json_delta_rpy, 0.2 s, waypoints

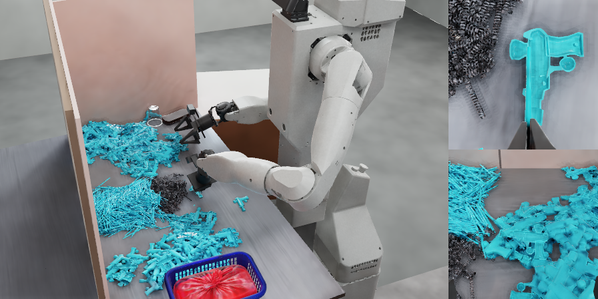R 450 -248 139, 93 -1 -35, -1 -100 2, 89. L 446 2 48, 6 -43 -90, -98 -21 3, 2. Camera 868 1508 1298, -27 -78 -56, -94 33 0

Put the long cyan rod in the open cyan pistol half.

{"right": {"position": {"x": 0.7, "y": -0.7, "z": 2.0}}, "left": {"position": {"x": 7.7, "y": -3.2, "z": 7.2}, "rotation": {"roll": 0.9, "pitch": -1.5, "yaw": -2.7}, "grip": 0.00}}
